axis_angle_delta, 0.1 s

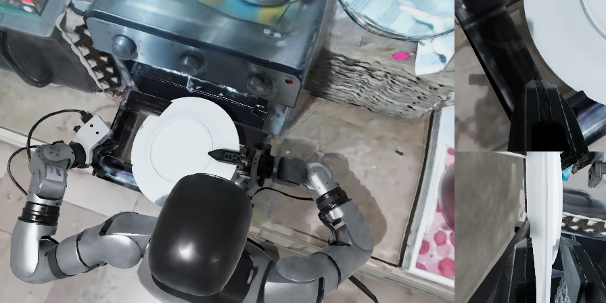R 216 70 98, -4 97 -22, -12 22 97, 22. L 174 297 71, 57 -33 -75, -50 -87 1, 0. Camera -3 -33 950, 27 9 -96, 32 -95 0

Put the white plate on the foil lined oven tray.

right position: 0.0 0.0 1.3; rotation: 0.74 0.00 -0.67 8.7; gripper: 0.0
left position: -1.8 1.6 0.9; rotation: 0.77 -0.59 0.24 8.5
